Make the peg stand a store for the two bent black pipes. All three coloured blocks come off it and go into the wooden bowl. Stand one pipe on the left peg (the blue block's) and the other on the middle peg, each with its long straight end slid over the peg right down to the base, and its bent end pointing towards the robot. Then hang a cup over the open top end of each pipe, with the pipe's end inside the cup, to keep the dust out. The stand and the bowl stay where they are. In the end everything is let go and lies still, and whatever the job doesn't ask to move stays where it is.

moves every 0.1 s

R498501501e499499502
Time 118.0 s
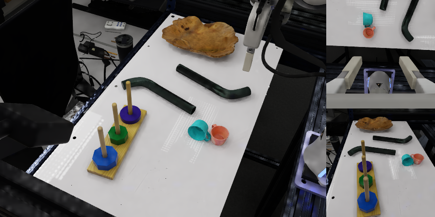C549 R560640412502600501540498592080e667567360

R491502502500500501500e496496507
R480506505501500503500e491491514
R470509507501500504500e485487522
R462513508502501505500e479484528
R454516508502501505500e472483532
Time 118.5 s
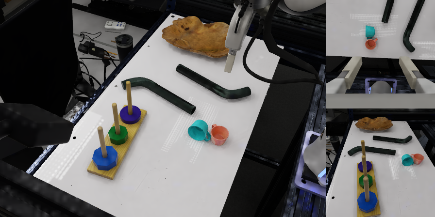C549 R549644414497600503540499592080e662563366

R448521507502501506500e465483533
R443526505502501507500e457484532
R440529503503501508500e452487529
R438532497504501509500e447490525
R437536493505500509500e441493519
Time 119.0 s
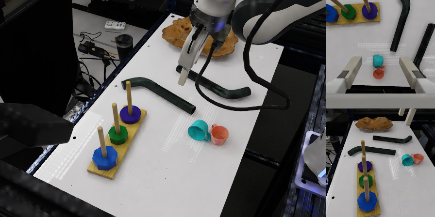C549 R519657416483598508542500591080e641555381

R439539490505500509500e437498512
R441540486505499510500e436502504
R444539481505497511500e437507496
R450538476505496511500e440511488
R455536472504495511500e444515482
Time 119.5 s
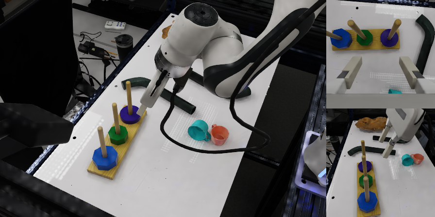C549 R490677407466593515538499593080e609557382

R460533469504494511500e449518475
R464529465504493511500e453521468
R470529463503492511500e457523466
R478522470503492509500e467522470
R483516471502492508500e476520472
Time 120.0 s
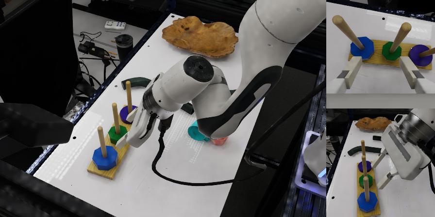C549 R473693388446583514523499597080e586568368

R487514470501492507500e481519473
R491511476500493506500e484517478
R496507486500495504500e490512483
R497503491500498502500e496506490
R498501495e499502495
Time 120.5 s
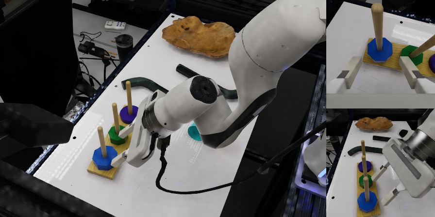C549 R469697378439579509514500599080e580574359

hold
R500500502
hold
hold
R493508501
R487516501
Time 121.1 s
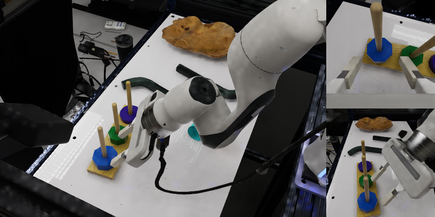C549 R468698379439579509514499599080e578576358

R481522501
R481522500
R483519501
R484519501
R487516501
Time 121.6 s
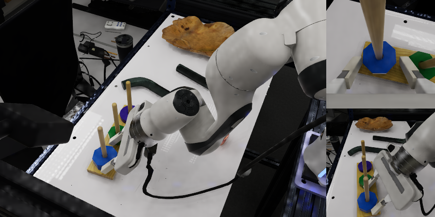C549 R460709380439579509514499599080e569585358

R489513500
R494506499500500501460
R498502499500500500460
R501501500500500500460
R501500500500500500460
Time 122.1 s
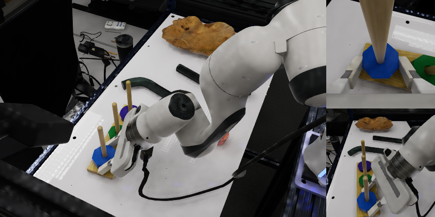C549 R457711380439578509514499599070e566589358

R501500500500500500460
R501490500
R501480500
R502468500
R503466500
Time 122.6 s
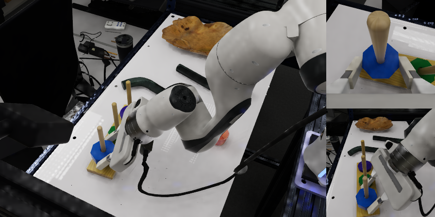C549 R458702380438578509514500599070e571582360

R503466500
R502467500
R502467500
R503467499
R503467499
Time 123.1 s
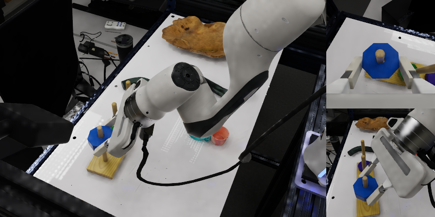C549 R458685379438578509515500599070e582571367

R502466499
R502467500
R502467500
R503467499
R502466499
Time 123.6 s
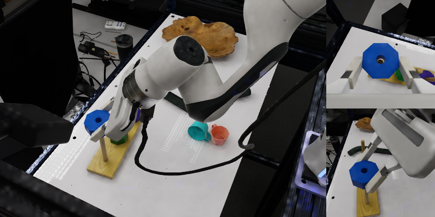C549 R459670379438578509514499599070e592563374

R502467499
R501467500
R501467500
R501466500
R500467500
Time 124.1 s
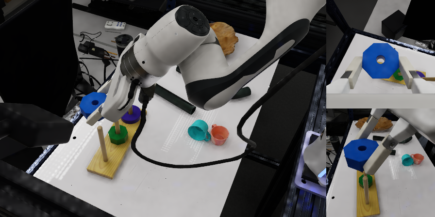C549 R460651379439578509514499599070e603559378

R500468500
R500482500
R500495499
R500502500
hold
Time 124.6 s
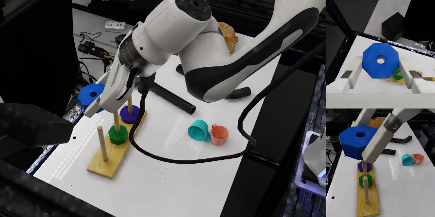C549 R460645379439579509514499599070e606557378

R499498500
hold
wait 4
R500507520500503499490e496501502
R504528572499511496490e487504507
R519555642499521493490e475508515
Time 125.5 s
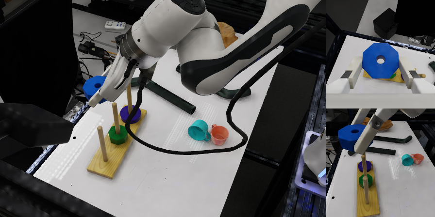C549 R461649390442580513522500598070e605558379

R516540605500514496490e481507512
R537546624501518496490e479509517
R579561660499530493490e477513527
R572551650503523493490e479512526
R594545636505522495490e482514530
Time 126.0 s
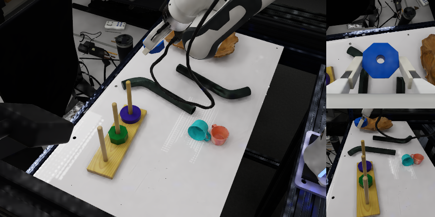C549 R494678474463585537561492579070e593564393

R623546613500529494490e487514530
R620540616504523492490e489513531
R617526588507518493490e494513530
R588520543501519495490e495510517
R593519548502515493490e496510520
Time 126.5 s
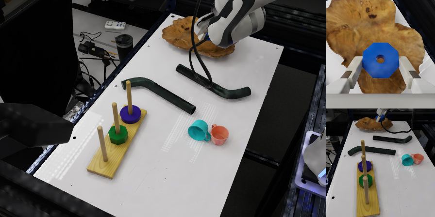C549 R557697519494587550588481544070e588570406

R551505527503506496490e502505514
R494499495e499499497
R507503500
R506499504
R498498500
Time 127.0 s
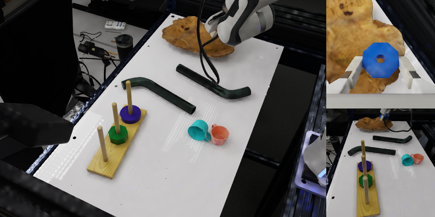C549 R563697521496586551589479542070e589572409

R498499498
R501500499
hold
hold
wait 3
R500511500
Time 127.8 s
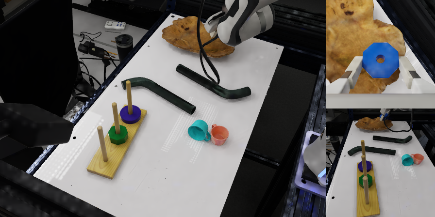C549 R563698521496586551588479542070e589572410

R500522500
R499526501
R499521503
R498509502500500501514
R499503502500500501509
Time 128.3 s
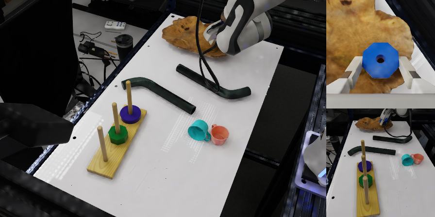C549 R563706521496586551589479542074e586576414

R499500501500500500508
hold
hold
hold
R501491501
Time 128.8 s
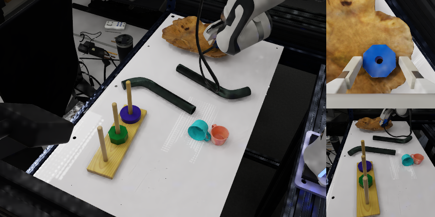C549 R563706521496586551588479542078e586576414

R500482500
R500473499
R500472498
R501484498
R501496499
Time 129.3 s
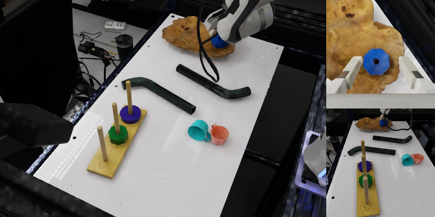C549 R562695521496586550589480542078e590570408

R501503499
hold
hold
R484502491500496501500e500499499
R445505465499488503500e498498492
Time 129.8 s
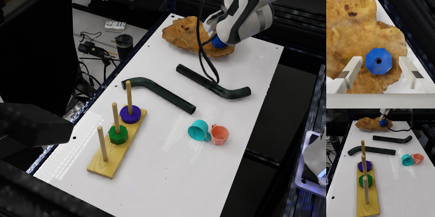C549 R561696521495586550588479543078e589571408

R398509426498477505500e495496482
R369509385497469507500e492495473
R421505422498481505500e496497483
R429502408497479505500e499496483
R423497377497470505500e502494481
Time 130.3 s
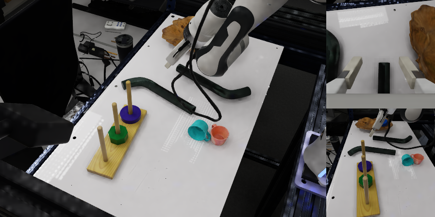C549 R507699472465586537558489580078e586569398

R431498386495478506500e500495480
R458500396495482504500e499497482
R474496419498480503500e502497491
R470494401495481505500e502497485
R492499456497493502500e499499490
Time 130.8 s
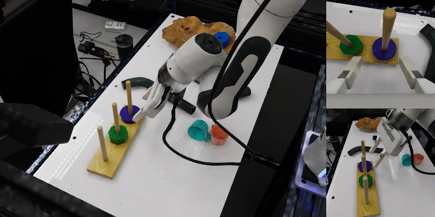C549 R484697418449585515528500596078e587567389

R503500510
R501500508
R498501493
R500501498
R501501502
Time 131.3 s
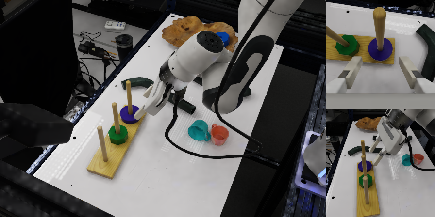C549 R485697420449585515528500596078e586567389

hold
hold
hold
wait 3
R493508502
R486515504
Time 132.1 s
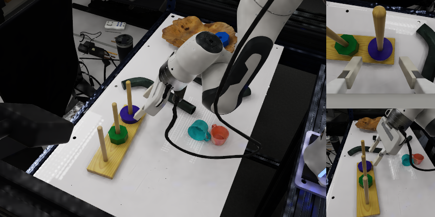C549 R484699421449585515528499596078e585568389

R480522505
R481522504
R484520504
R486518504
R488515503
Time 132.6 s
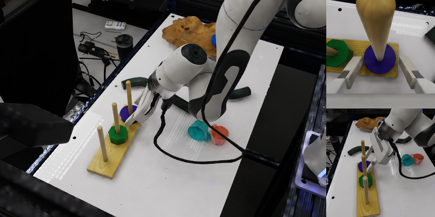C549 R476710423449585515528499596078e574577392

R490513502
R494506500500500500460
R497502500500500500460
R500499500500500500460
R500499500500500500460
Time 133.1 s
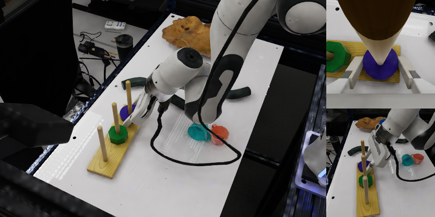C549 R474713424449585515528499596070e572579392

R500499500500500500460
R501488500
R501477500
R502466499
R503465499
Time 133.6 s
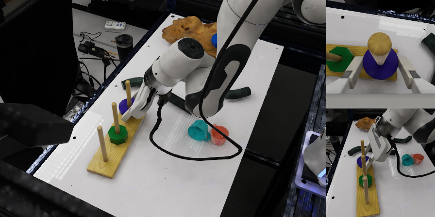C549 R474703424449585516528499596070e578574392

R503465499
R503465500
R502465499
R502465499
R502466499
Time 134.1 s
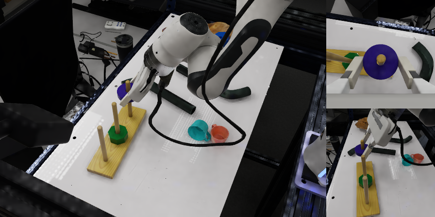C549 R474686423449585516528499596070e590565392

R503465500
R503465499
R502465498
R502466499
R502467499
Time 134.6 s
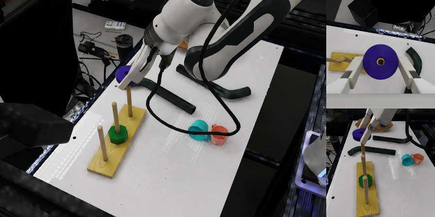C549 R475666423449585516528499596070e603559389

R501481500
R500494500
R499504501
R499501501
hold
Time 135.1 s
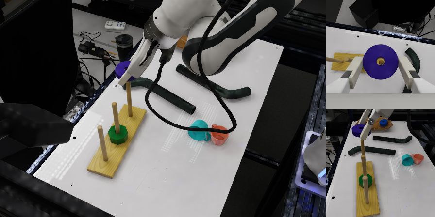C549 R475663423449585515528499596070e605558387

hold
hold
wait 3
R502503514500502499490e498501504
R509511552499506498490e492504516
R522524603499511496490e486509532
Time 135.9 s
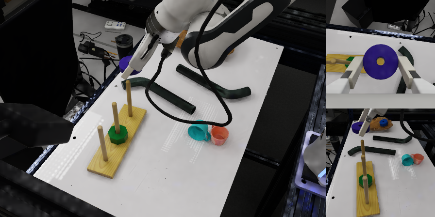C549 R479666437452586518534499594070e605559391

R542536643498515495490e483515548
R565544657497518494490e488520557
R544526591498510497490e496513535
R556528586498510497490e501514535
R579536592496514497490e506517539
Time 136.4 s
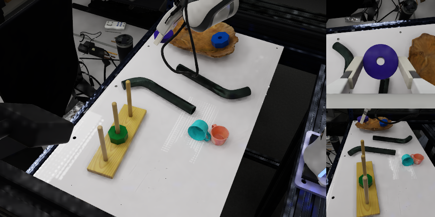C549 R509683496464590525557500582070e602566412

R575533588498511496490e507516537
R569531571499508496490e509518536
R547521539498507499490e507512521
R567523547498508498490e512511522
R536515527499503499490e507508515
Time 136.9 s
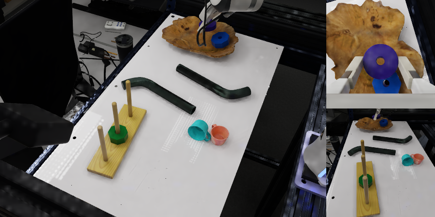C549 R548698529474593527570499571070e608574428

R488499496
R486496492
R506501502
R506502503
R495500498
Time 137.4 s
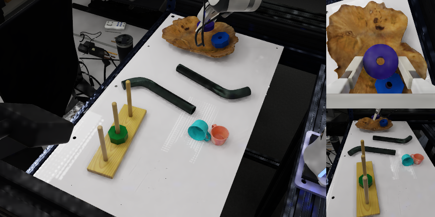C549 R545698528473593527569499572070e608574428

R496499498
R502500501
R503500501
hold
hold
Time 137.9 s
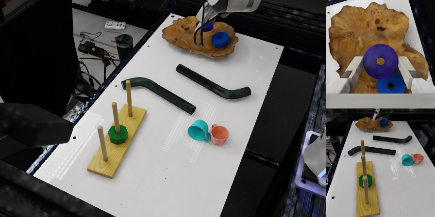C549 R545698528473593527569499572070e607574428

hold
hold
R500509500
R500518500
R499526501
R499527502
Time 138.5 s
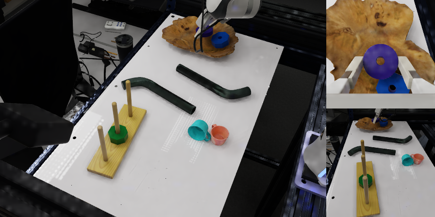C549 R545705528474593527570499572070e606577431

R499520502
R499515502
R499507501500499500514
R499502501500499500509
R499499501500500500508
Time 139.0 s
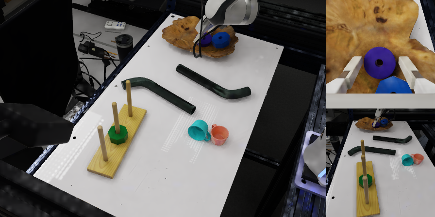C549 R545710528474593527569499572077e605580434

hold
hold
hold
R500492500
R500483501
R500472500
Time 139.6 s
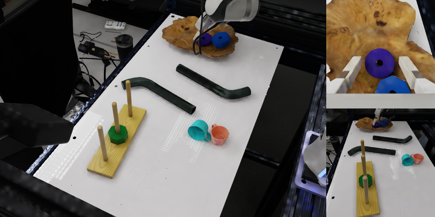C549 R545705529473593527569499572078e606578432

R501470499
R501470498
R501471499
R501471499
R501471499
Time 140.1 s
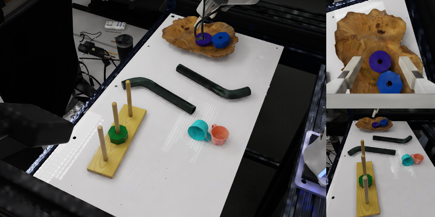C549 R545690528473593527569499572078e609571424

R501472499
R501473499
R500485500
R500496500
R500503501
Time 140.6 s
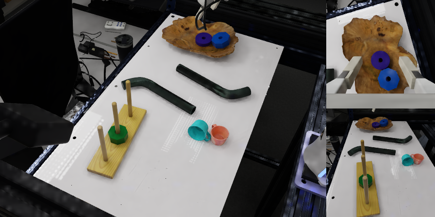C549 R545681528473593526569500572078e610568420

hold
hold
hold
R496500497e499500499
R484498489500499500500e497499496
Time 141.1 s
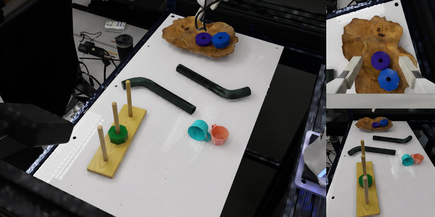C549 R545681528474593526569499572078e610568420

R467495475500497500500e494497492
R451492461500496501500e492495487
R442491449499496500500e490494483
R436490438500495500500e489494481
R432489427500495500500e489493478
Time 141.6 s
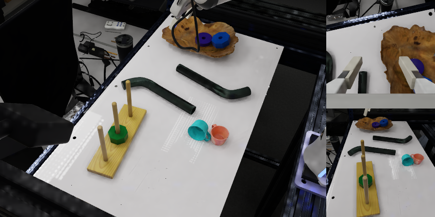C549 R515677503471593523563500578078e605565412

R433487416500494500500e491493475
R437488409501494500500e492493473
R442487403501494501500e494493473
R450488399502494501500e496493472
R459489399502493502500e499494473
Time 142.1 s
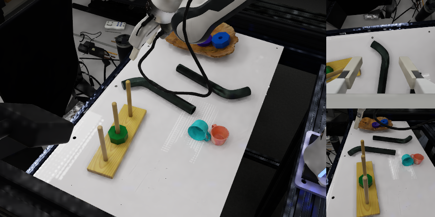C549 R482670453467592521552499585078e601562398

R468490401502494502500e500494474
R477491407502494503500e502495477
R484492415502495503500e504495479
R490494427501496503500e504496483
R494495441501496502500e504497486
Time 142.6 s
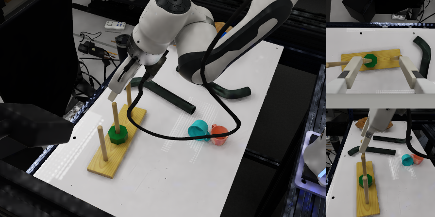C549 R471667411461590520544499590078e601560388

R498496458501497502500e503498490
R500498476e503499494
R501499493e501499498
hold
hold
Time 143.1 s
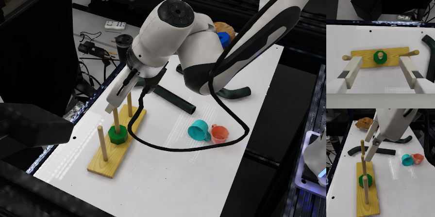C549 R471665400459589520542499591078e602559385

hold
hold
R500510499
R500521500
R499532500
R498534501
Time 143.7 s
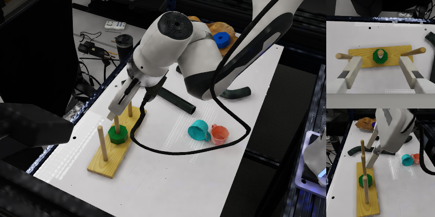C549 R471673399459589519542499591078e598561387

R498534501
R498533500
R497534501
R497534501
R497534500
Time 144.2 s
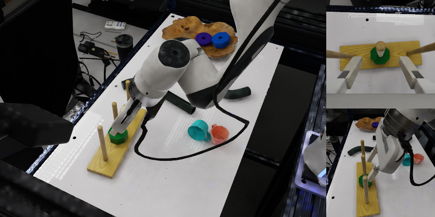C549 R471691400460589519542499591078e588567391

R498533500
R496530501
R494528503
R491524504
R490522504
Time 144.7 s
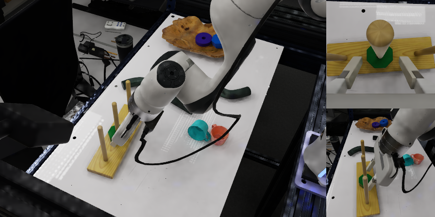C549 R469707401459589520542499591078e577575393

R490517503
R491514503
R495507501500500500460
R498502501500500500460
R500499500500500500460
